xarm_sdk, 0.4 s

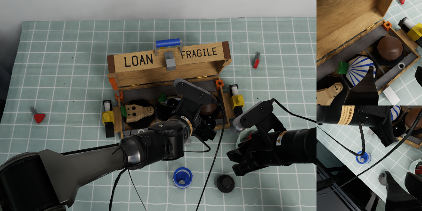R 176 -149 165, 19 45 -87, 62 -74 -25, 23. L 290 -66 91, 54 -30 -79, -51 -86 -2, 71. Camera 3 0 849, 38 3 -93, 0 -100 -3
right.set_servo_cartesian([175.7, -148.9, 165.1, -163.9, -25.1, 33.1])
right.set_gripper_position(196)
left.set_servo_cartesian([289.9, -65.8, 91.3, -178.7, -38.0, -31.4])
left.set_gripper_position(612)

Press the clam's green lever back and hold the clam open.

right.set_servo_cartesian([179.4, -144.9, 165.3, -161.4, -24.2, 28.7])
right.set_gripper_position(189)
left.set_servo_cartesian([287.5, -49.6, 91.2, -170.4, -41.5, -61.2])
left.set_gripper_position(473)
